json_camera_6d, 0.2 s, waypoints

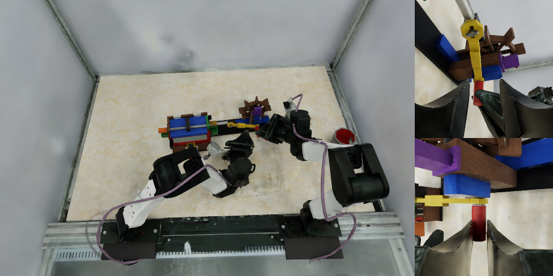R 206 -26 1036, -48 -35 81, 78 24 57, 17. L 133 -9 999, -6 -85 52, 27 -52 -81, 36. Camera 963, -4 -51 -86
{"right": {"position": [0.206, -0.026, 1.036], "rotation": [0.394, -0.906, -0.154, 0.785, 0.245, 0.570], "gripper": 0.017}, "left": {"position": [0.133, -0.009, 0.999], "rotation": [-0.961, -0.087, -0.263, 0.270, -0.516, -0.813], "gripper": 0.036}}

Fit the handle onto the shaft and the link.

{"right": {"position": [0.204, -0.024, 1.035], "rotation": [0.387, -0.911, -0.143, 0.780, 0.241, 0.577], "gripper": 0.001}, "left": {"position": [0.133, -0.009, 0.999], "rotation": [-0.961, -0.087, -0.263, 0.269, -0.516, -0.813], "gripper": 0.036}}
